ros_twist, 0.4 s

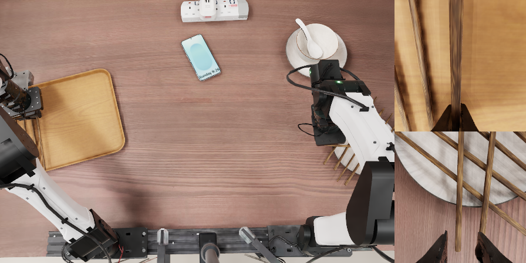R 265 -311 71, -2 -34 -94, -100 2 1, 20. L 345 473 16, -2 -2 -100, 27 -96 1, 7. Camera 16 18 889, 30 1 -95, -1 -100 -1

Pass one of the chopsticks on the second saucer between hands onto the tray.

right_twist: {linear: {x: 0.006, y: -0.006, z: -0.037}, angular: {x: 0.00, y: 0.00, z: 0.00}}
right_gripper: {position: 0.020}
left_twist: {linear: {x: 0.001, y: 0.000, z: 0.000}, angular: {x: 0.01, y: 0.00, z: -0.01}}
left_gripper: {position: 0.019}
